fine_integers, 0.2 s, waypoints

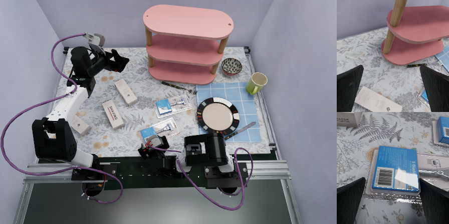R 143 50 21, 88 43 -18, 45 -89 9, 83. L 452 183 269, 82 -56 -13, -52 -82 23, 91. Camera -186 -13 970, 46 -3 -89, -2 -100 2
14251,4996,2132,-21650,-6092,-18498,8275,45246,18273,26875,19983,-3661,16213,9120

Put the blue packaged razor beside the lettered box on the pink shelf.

14324,4919,2646,-21734,-6046,-18545,7625,45248,18271,26892,19978,-3664,16219,9120
